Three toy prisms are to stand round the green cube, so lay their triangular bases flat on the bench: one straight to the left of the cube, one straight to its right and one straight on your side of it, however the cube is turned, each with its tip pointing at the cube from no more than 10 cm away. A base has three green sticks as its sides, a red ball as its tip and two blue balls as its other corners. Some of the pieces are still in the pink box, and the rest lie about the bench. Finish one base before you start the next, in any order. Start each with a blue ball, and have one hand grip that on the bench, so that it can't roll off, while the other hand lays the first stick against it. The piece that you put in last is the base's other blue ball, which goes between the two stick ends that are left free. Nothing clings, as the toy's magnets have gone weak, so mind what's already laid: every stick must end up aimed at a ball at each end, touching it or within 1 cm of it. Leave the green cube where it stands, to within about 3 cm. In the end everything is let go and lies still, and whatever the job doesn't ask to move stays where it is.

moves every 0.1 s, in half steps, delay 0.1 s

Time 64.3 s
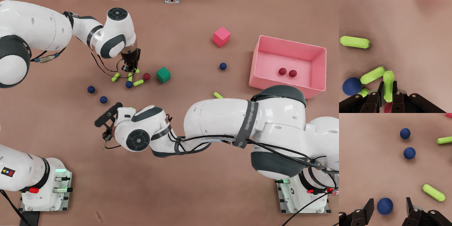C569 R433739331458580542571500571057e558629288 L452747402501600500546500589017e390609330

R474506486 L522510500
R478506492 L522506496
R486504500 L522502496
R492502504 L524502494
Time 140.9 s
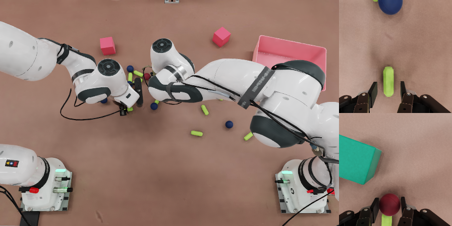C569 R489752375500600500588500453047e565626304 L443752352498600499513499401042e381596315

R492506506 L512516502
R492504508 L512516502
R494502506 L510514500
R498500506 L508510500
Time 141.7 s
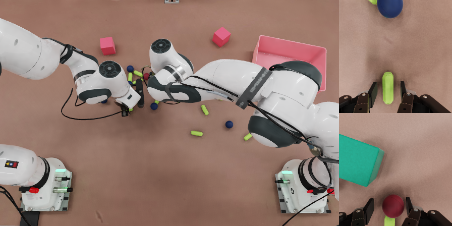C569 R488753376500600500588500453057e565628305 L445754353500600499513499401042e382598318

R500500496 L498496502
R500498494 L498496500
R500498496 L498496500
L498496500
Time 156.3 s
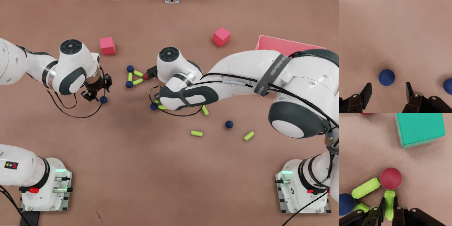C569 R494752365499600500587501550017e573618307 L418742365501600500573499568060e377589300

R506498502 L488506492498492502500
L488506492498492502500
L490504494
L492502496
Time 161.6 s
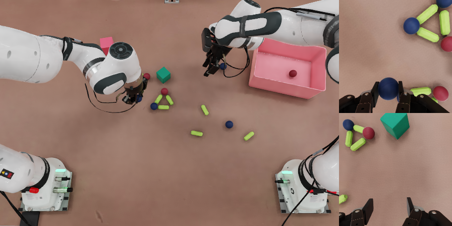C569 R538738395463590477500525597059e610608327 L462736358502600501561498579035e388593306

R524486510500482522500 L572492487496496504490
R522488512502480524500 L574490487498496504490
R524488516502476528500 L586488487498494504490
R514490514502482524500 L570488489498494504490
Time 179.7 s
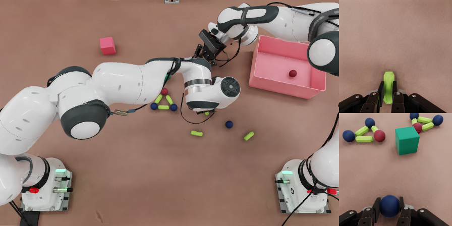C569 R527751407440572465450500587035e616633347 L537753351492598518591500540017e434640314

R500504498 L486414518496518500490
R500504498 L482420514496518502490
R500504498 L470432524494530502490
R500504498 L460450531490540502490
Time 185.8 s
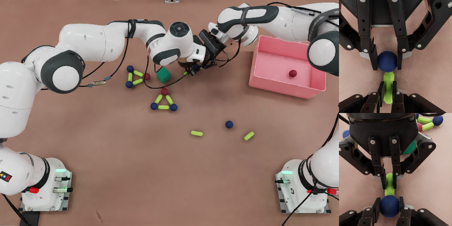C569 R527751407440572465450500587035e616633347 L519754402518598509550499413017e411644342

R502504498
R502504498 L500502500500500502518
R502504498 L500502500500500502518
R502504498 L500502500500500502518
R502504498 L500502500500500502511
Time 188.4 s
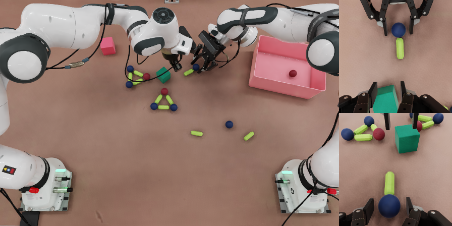C569 R527753407439572466450500587057e616634347 L499735399512599508545502411042e396622339

R504482498 L399486458494508504500
R506484496 L391488456494508504500
R508486494 L407488459496506502500
R508476494 L405488459496506502500
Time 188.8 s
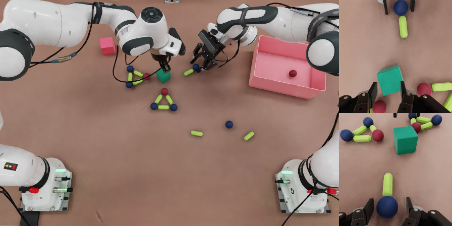C569 R526752408439572466450499587057e616634347 L487734396509599506540502409042e389615337

R508464494 L401488460496506502500
R508454494 L393488458494508504500
R508460494 L407488461496506502500
R518448496 L403488461496506502500
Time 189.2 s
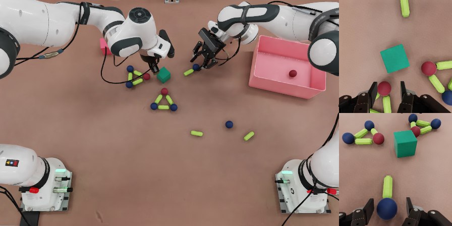C569 R526748409439571466449498586057e617632347 L475734394506600504536502407042e384610334

R526438498496502496500 L401488462496506502500
R534428501496502494500 L391488458496508504500
R532436498496504494500 L407488463496506502500
R544434497494506490500 L409488463496504502500
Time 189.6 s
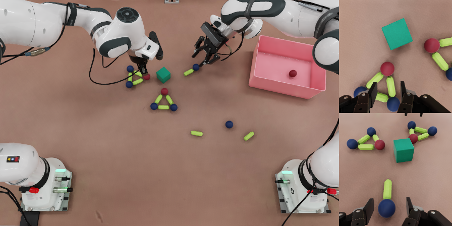C569 R528740411439571466449497586057e618628345 L463733392503600502531501405042e378605330

R554432493492510486500 L411490463498504502500
R566428493492512484500 L409490463498504502500
R562442489494510484500 L423490467
R576452485492514478500 L434490469498502502500
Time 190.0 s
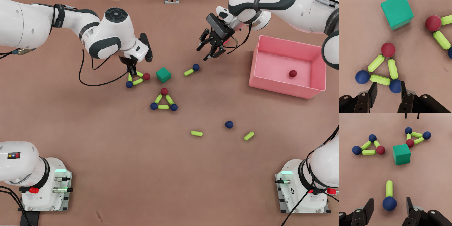C569 R533731413439572466452500588057e621623342 L452733390501600500528500404042e374602326

R586462479490520474500 L442490471
R596464477488524470500 L446492471498502502500
R606468474486528468500 L456492473
R612472470485530464500 L466492477
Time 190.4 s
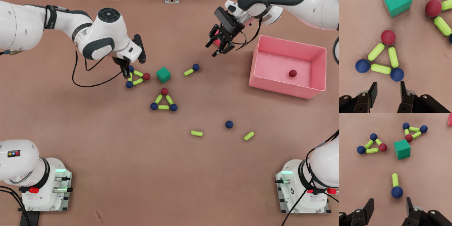C569 R543725413443576469460508591057e623616337 L446733388500600499525499403042e372599324

R600478470488528468500 L474492478
R600482468490530468500 L480492478
R602484468490532468500 L482492478
R594486471492530470500 L482494478
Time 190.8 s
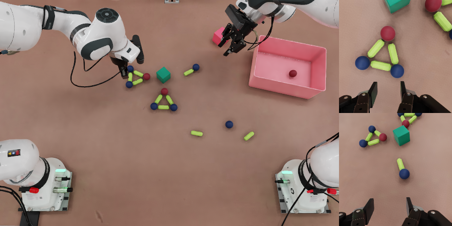C569 R557722411449581471474518595057e625609331 L444732388499600499525499403042e372598322

R596484473492532470500 L482494484
R600482474494534470500 L486494490
R590484479496532472500 L492494494
R596482479496534472500
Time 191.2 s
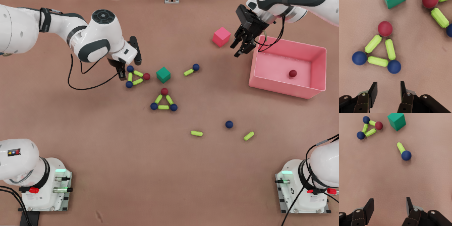C569 R569721408455585473490525596057e626604326 L442732386499600499526499403042e372597319

R598482478496538470500
R590482479498534472500 L506502502
R594482479500536472500 L506504504
R596480479500538472500 L506504504
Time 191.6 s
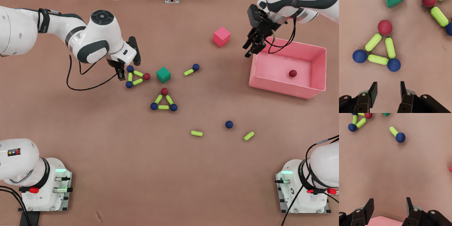C569 R582719407462590477508528596057e627599320 L441731385499600500526500403042e372596318

R588482479500534476500 L504504504
R594480479500536476500 L504504504
R598478478502538474500 L504504504
R590480481502536476500 L504504504
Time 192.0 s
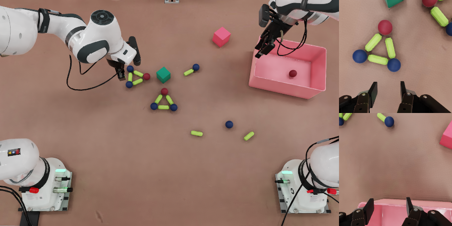C569 R594718405469593481525528593057e628596314 L441731385499600500526500403042e372596318

R592478481504538476500 L504504504
R594478479504540476500 L504504504
R586478481504536478500 L504504504
R590478479504538478500 L504504502
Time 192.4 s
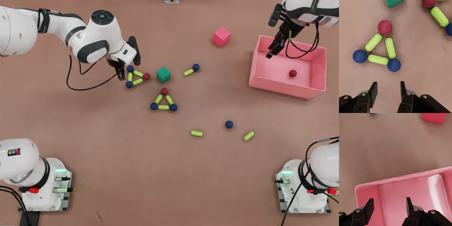C569 R607717403476596485543524587057e629593309 L441731385499600500526500403042e372596318

R594476481506540478500 L504504502
R586478483506536480500 L502504500
R590478481508538480500
R594476481508540480500
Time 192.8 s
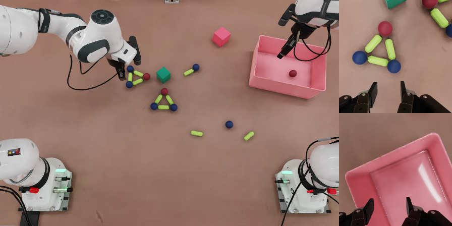C569 R620715401483598489559519578057e630591304 L442732385500600499526499403042e372596319

R584478481508536480500
R586490479508538482500
R588502481510540480500
R582510481510538482500
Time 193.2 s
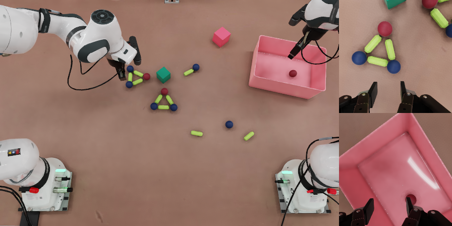C569 R632714400490599493573512568057e631589300 L442732385500600499526499403042e372596319

R570534483510532486500
R558552485508526488500
R552568487508524488500
R538558491506518490500
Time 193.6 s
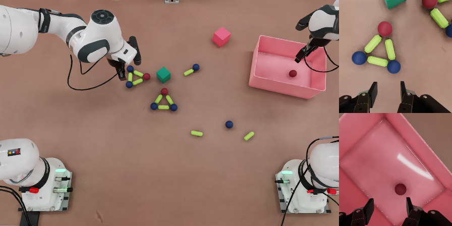C569 R642720398496600498582505557057e632589300 L442732385500600499526499403042e372596319

R528562498504514494500
R520558504504510496500
R516554506504510496500
R516550506502508496500
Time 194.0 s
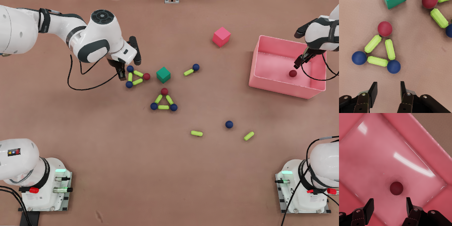C569 R645729396498600499585502553057e633591304 L442732385500600499526499403042e372596319

R514542506502508496500
R514526506502508496500
R512520508504506496500
R512516508504506496500
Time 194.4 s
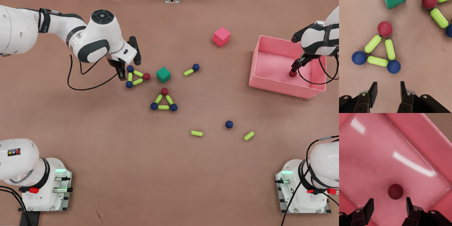C569 R645736396498600498585502552057e634592308 L442732385500600499526499403042e372596319

R512516508504506496500
R512518506502506496500
R512520504502506496500
R512520506502506496500
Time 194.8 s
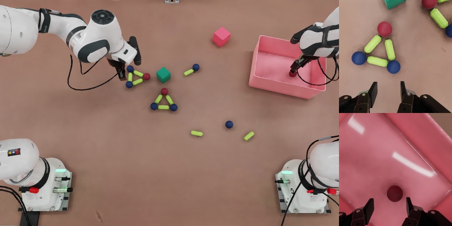C569 R645738396498600499585502552057e634593310 L442732385500600499526499403042e372596319

R512514506504506496500
R512508506504506496500
R510504506504506498500
R510500506502506498500
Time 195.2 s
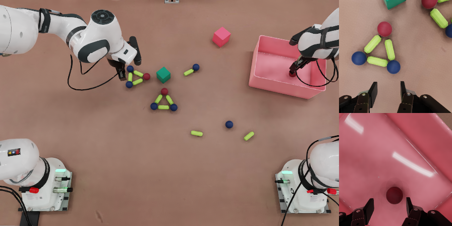C569 R645740396498600499585502552057e634594311 L442732385500600499526499403042e372596319

R510500506502506498500
R510500504
R508500504
R504500502
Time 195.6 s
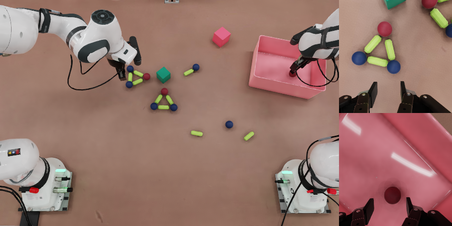C569 R646740397499600500586501550057e635594311 L442732385500600499526499403042e372596319

hold
hold
hold
hold
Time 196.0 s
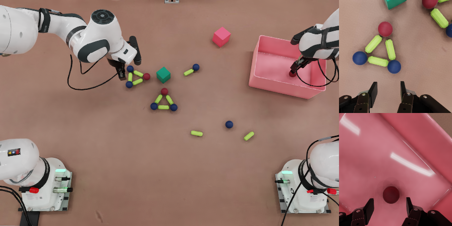C569 R647740397499600500587501550057e635594312 L442731386500600499526499403042e372596319

R498516500
R498530500
R498540500
R498544500
R498540500
R496532500
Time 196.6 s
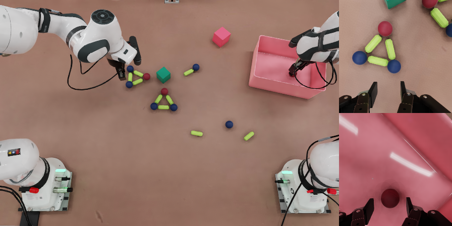C569 R647745397500600500587500550057e635596315 L442731385500600499526499403042e372596319

R496524502
R496518504
R496512504
R496510506
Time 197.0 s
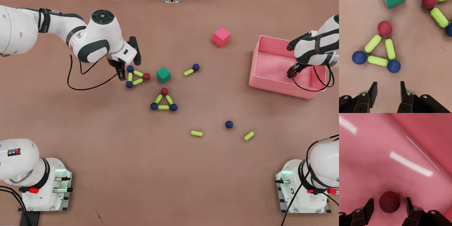C569 R647750396500600500587500550057e635598318 L442732385500600499526499403042e372596319

R496506506
R496502506
R496500506
R496498506
